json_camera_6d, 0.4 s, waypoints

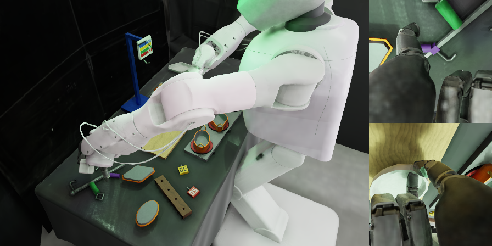R 32 -91 1304, -5 77 64, 83 -33 46, 1, tips -37 -91 192, -37 -98 191, -24 -79 95, -4 -81 90, 15 -87 80. L -311 172 1004, -23 84 49, -62 -51 60, 94, tips -59 47 196, -61 158 195, -25 78 98, -4 80 93, 15 85 83. Camera 870, -2 -73 -68
{"right": {"position": [0.032, -0.091, 1.304], "rotation": [-0.561, -0.553, 0.615, 0.826, -0.326, 0.460], "gripper": 0.001, "thumb": [-0.037, -0.091, 0.192], "index": [-0.037, -0.098, 0.191], "middle": [-0.024, -0.079, 0.095], "ring": [-0.004, -0.081, 0.090], "little": [0.015, -0.087, 0.080]}, "left": {"position": [-0.311, 0.172, 1.004], "rotation": [-0.754, 0.163, -0.637, -0.615, -0.515, 0.597], "gripper": 0.094, "thumb": [-0.059, 0.047, 0.196], "index": [-0.061, 0.158, 0.195], "middle": [-0.025, 0.078, 0.098], "ring": [-0.004, 0.080, 0.093], "little": [0.015, 0.085, 0.083]}}

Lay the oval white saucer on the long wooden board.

{"right": {"position": [0.016, -0.074, 1.285], "rotation": [-0.619, -0.547, 0.564, 0.783, -0.370, 0.501], "gripper": 0.000, "thumb": [-0.037, -0.090, 0.192], "index": [-0.037, -0.098, 0.191], "middle": [-0.024, -0.079, 0.095], "ring": [-0.004, -0.081, 0.090], "little": [0.015, -0.087, 0.080]}, "left": {"position": [-0.311, 0.172, 1.005], "rotation": [-0.755, 0.163, -0.636, -0.614, -0.516, 0.597], "gripper": 0.094, "thumb": [-0.059, 0.047, 0.196], "index": [-0.061, 0.158, 0.195], "middle": [-0.025, 0.078, 0.098], "ring": [-0.004, 0.080, 0.093], "little": [0.015, 0.085, 0.083]}}
